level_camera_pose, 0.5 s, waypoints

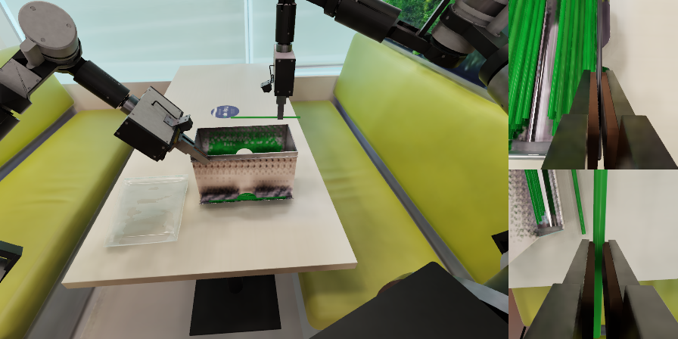R 69 312 623, 0 100 -1, 3 1 100, 4. L -115 314 424, 67 74 4, 6 0 -100, 2. Base. Head -27 40. Camera 469, -1 64 77, 100 1 0
R517578406500600499503501600004 L471578356567574504506500400002 B500500500 E500500

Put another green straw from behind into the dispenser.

R502566389500600500494500600000 L471578356567574504506500400000
